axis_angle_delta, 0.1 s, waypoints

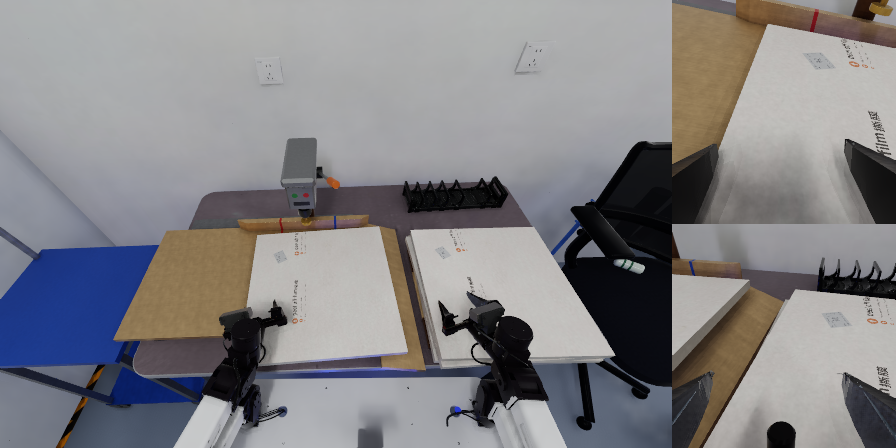R 244 -254 134, 91 30 -28, 30 -95 -4, 88. L 241 294 105, 91 9 -41, 17 -97 18, 88. Camera -119 55 863, 67 2 -75, 0 -100 -3

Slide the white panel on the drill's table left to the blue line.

right position: 0.6 1.9 0.4; rotation: -0.60 0.31 0.74 14.7
left position: 0.5 -0.6 1.5; rotation: -0.52 0.43 0.74 15.2
